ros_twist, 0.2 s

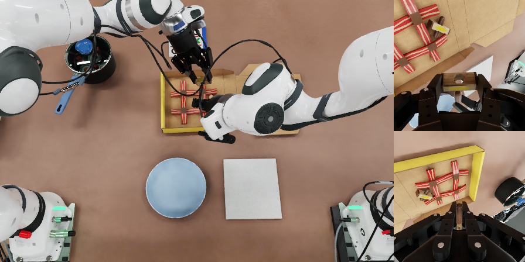R 320 12 166, 49 41 -77, -3 89 45, 12. L 405 10 178, -48 -41 -77, -15 -83 53, 52. Camera -108 16 1032, 36 1 -93, 0 -100 -1

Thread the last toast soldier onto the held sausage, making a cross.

right_twist: {linear: {x: -0.001, y: -0.002, z: -0.002}, angular: {x: 0.00, y: 0.00, z: 0.00}}
right_gripper: {position: 0.000}
left_twist: {linear: {x: 0.000, y: 0.000, z: -0.002}, angular: {x: 0.00, y: 0.00, z: 0.00}}
left_gripper: {position: 0.011}
